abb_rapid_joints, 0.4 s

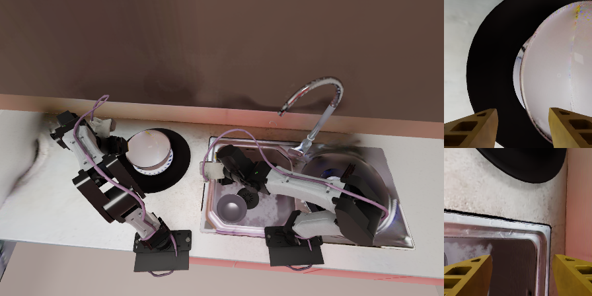R joints 54 72 41 -13 11 -51, 233 31 338, 57 46 -68, 77 -1 64, 47. L joints 40 92 76 -62 24 32, 296 389 361, 41 -19 -89, 4 -97 23, 39. Camera -163 36 1095, 52 -3 -85, -4 -100 1
T_ROB_R: MoveAbsJ [53.5,72.1,40.7,-12.8,10.5,-50.6], vmax, fine, tool0;
T_ROB_R: g_MoveTo 47.2;
T_ROB_L: MoveAbsJ [39.7,92.2,76.5,-62.1,24.2,32.1], vmax, fine, tool0;
T_ROB_L: g_MoveTo 38.7;

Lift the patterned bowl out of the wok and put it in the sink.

T_ROB_R: MoveAbsJ [58.6,88.4,56.8,-14.0,6.3,-73.8], vmax, fine, tool0;
T_ROB_R: g_MoveTo 37.3;
T_ROB_L: MoveAbsJ [39.6,92.0,76.3,-62.3,24.2,31.9], vmax, fine, tool0;
T_ROB_L: g_MoveTo 38.4;
